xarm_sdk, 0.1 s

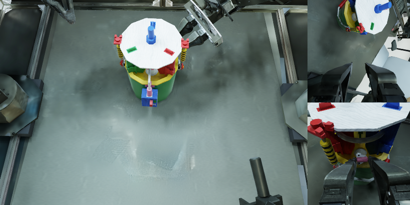R 139 -41 163, -49 80 -34, 85 53 1, 19. L 99 217 309, -36 -45 -82, -63 -54 57, 26. Camera -374 3 836, 44 2 -90, 3 -100 -1
right.set_servo_cartesian([138.7, -40.7, 163.2, 178.8, -70.0, 122.8])
right.set_gripper_position(256)
left.set_servo_cartesian([99.3, 217.1, 308.9, 145.4, -4.9, -46.1])
left.set_gripper_position(351)

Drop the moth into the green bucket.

right.set_servo_cartesian([129.2, -26.9, 157.2, 179.3, -69.9, 122.3])
right.set_gripper_position(0)
left.set_servo_cartesian([99.3, 217.0, 308.8, 145.4, -5.0, -46.1])
left.set_gripper_position(359)
